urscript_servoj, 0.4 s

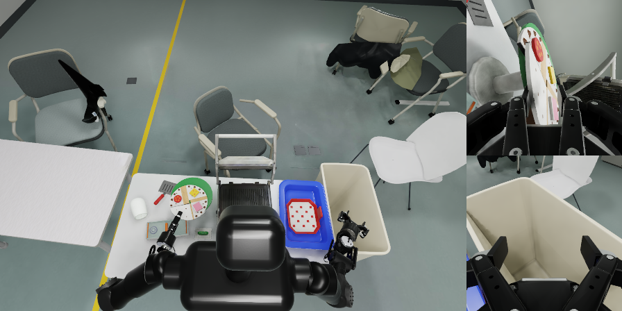R joints -2 -16 105 62 40 -6 11, 374 -610 151, 72 -54 -44, -60 -80 -1, 87. L joints 19 35 -52 -90 -117 -20 33, 310 299 163, 96 -22 -19, 11 -31 94, 36. Camera -135 25 1423, 55 2 -84, 7 -100 2
servoj([-0.0412, -0.2768, 1.8258, 1.0794, 0.6900, -0.1077, 0.2007]) # right
rq_move(2) # right
servoj([0.3231, 0.6141, -0.9014, -1.5741, -2.0414, -0.3507, 0.5685]) # left
rq_move(149) # left

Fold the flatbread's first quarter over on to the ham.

rq_move(0) # right
servoj([0.3500, 0.5963, -0.9484, -1.5890, -2.0058, -0.3322, 0.5491]) # left
rq_move(255) # left
